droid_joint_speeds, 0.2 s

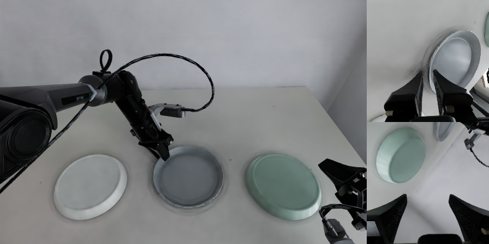R joints -43 42 -4 -94 -50 -56, 220 -268 139, 91 21 -36, 18 59 79, 90. L joints -20 122 -92 -29 66 29, 365 81 28, -17 -35 -92, -55 -75 38, 24. Camera 10 9 507, 71 2 -71, 1 -100 -2

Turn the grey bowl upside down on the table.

[0.00, 0.00, 0.00, 0.00, 0.00, 0.00, 0.04, 0.00, 0.00, 0.00, 0.00, 0.00, 0.00, 0.75]
